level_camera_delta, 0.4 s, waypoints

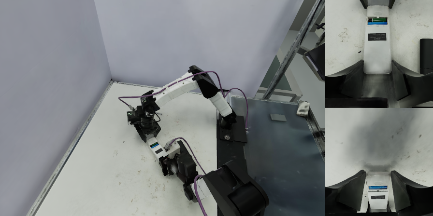R -60 799 545, -11 97 21, 84 -2 54, 49. L 22 808 419, -52 38 77, 83 0 56, 54. Camera 826, 1 73 68, 100 -1 0

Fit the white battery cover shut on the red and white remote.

R508500487500500501489 L508525485490499495466
